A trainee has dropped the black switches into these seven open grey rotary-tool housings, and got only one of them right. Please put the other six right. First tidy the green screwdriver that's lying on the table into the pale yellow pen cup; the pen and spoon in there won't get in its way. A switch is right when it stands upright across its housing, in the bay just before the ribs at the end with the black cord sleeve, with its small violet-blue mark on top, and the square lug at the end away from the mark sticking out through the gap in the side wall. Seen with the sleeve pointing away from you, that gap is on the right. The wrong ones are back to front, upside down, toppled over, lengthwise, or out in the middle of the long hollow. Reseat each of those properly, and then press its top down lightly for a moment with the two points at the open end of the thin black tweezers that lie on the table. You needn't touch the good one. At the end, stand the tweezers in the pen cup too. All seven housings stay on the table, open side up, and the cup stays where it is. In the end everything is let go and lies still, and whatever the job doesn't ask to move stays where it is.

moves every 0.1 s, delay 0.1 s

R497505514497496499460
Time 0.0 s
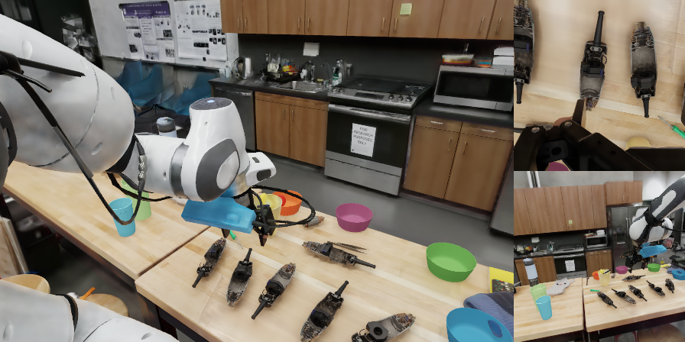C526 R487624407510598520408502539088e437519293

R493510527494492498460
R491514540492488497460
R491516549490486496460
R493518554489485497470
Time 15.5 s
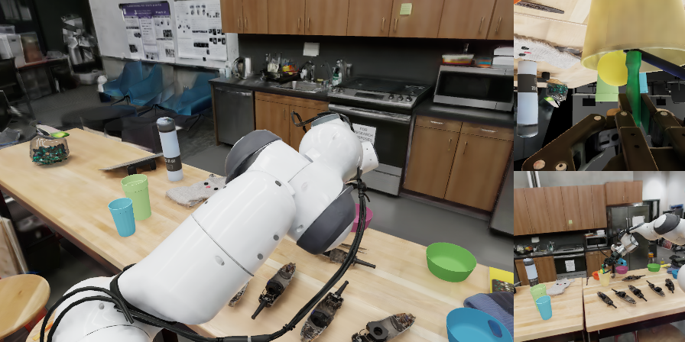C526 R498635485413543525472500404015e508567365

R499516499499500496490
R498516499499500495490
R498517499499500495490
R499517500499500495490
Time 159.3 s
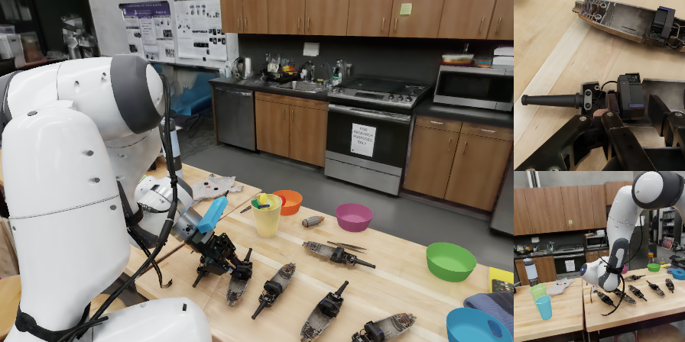C526 R480665430569570485480500402035e439529362

R487471501
R498460503499501500500
R510453506499502501500
R526457509499503503500
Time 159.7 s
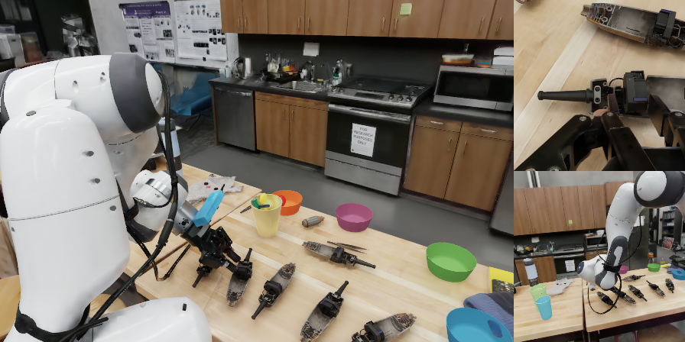C526 R478660433570570486479501402035e440528360

R537465510499503504500
R545474510499504504500
R546480510498504504500
R543483512498503505500
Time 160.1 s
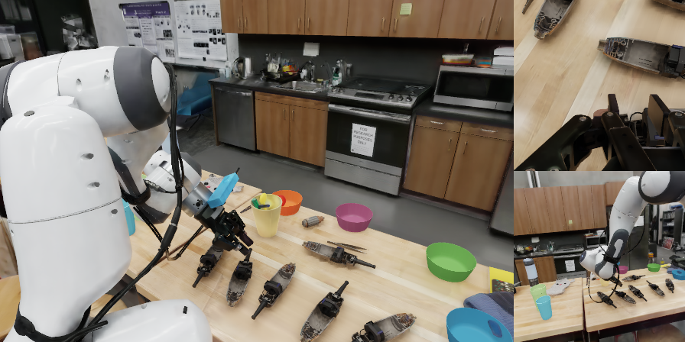C526 R489651438568572484474503403035e444526358

R541485516499502505500
R541488518499502505500
R543491520499502505500
R543493521499502505500
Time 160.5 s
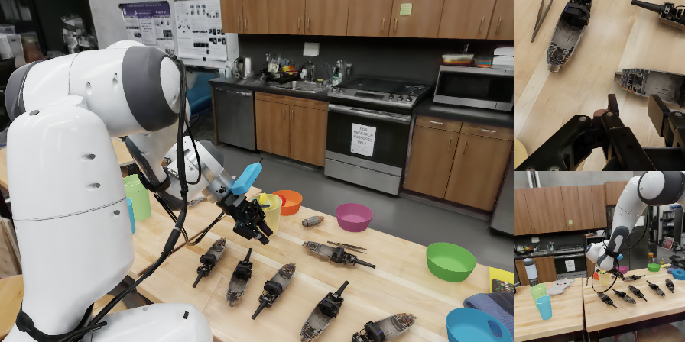C526 R502647442564574481469502405035e447527359

R544497522500502504500
R545500522500502504500
R545502523499502504500
R545504523499502504500
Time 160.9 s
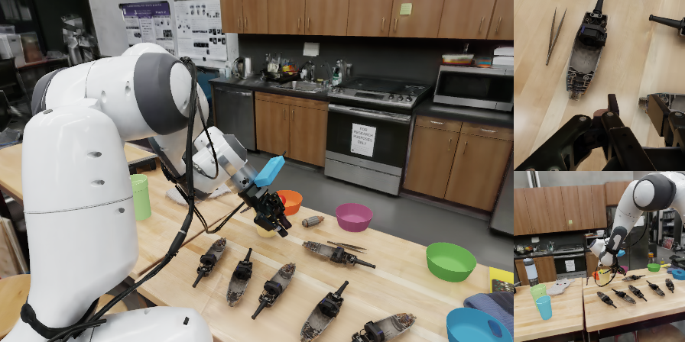C526 R515645447561577479465503407035e451530364

R545506524499502504500
R546508525499502504500
R532506519
R533507520499500503500
